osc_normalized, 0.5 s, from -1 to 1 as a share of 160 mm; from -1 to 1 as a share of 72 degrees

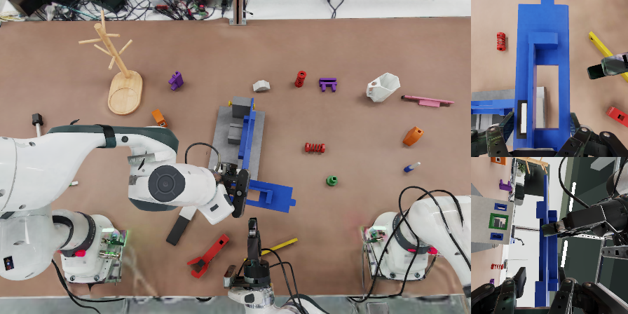R 14 -27 200, 97 6 25, -25 16 95, 46. L 111 27 218, 19 -38 -91, -94 19 -28, 75. Camera -86 22 1039, 34 0 -94, -1 -100 0

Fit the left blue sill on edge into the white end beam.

[0.003, -0.002, -0.002, 0.003, 0.000, 0.000, -0.08, -0.002, 0.001, 0.000, 0.000, 0.000, 0.000, 0.18]
